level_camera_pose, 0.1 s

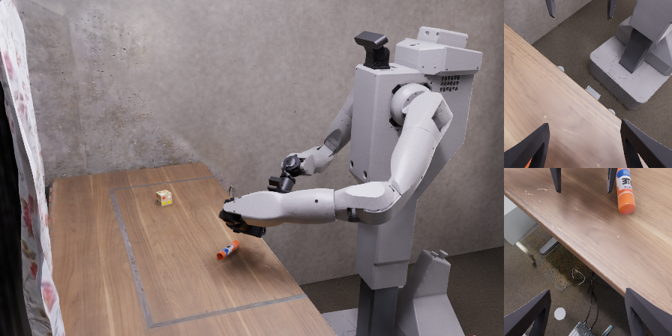R 78 795 1687, -38 64 -67, -87 0 49, 64. L 14 798 1563, 37 65 66, 87 0 -49, 60. Base. Camera 875, 0 34 94, 100 0 0
R520699672462564433413500549064 L504699641537565566587500451060 B500500500

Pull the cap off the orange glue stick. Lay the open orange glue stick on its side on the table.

R520699672462564433413499549064 L504699641537565566587499451060 B508505499
